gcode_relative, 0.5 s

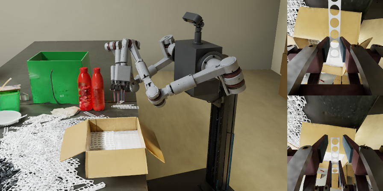R 484 -2 182, 15 44 -89, -99 12 -11, 31. L 493 84 205, 18 31 -93, -98 14 -15, 20. Camera 941 1678 839, -32 -88 -34, -94 34 0

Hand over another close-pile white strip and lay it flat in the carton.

T1 G91 G1 X-1.2 Y-5.6 Z4.1 A0.0 B0.0 C0.0 S32.2
T2 G91 G1 X0.3 Y0.0 Z1.4 A0.2 B-0.3 C0.2 S18.1
